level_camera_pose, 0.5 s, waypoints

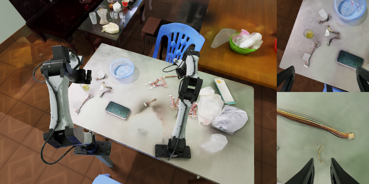R 311 904 678, -4 99 10, 90 -1 44, 28. L -287 646 475, 3 87 49, 100 0 -5, 98. Camera 956, 1 85 52, 100 -1 0
R578726420496599510590499544028 L428661369503587549600500495098

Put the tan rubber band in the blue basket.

R578738417496600507590501544028
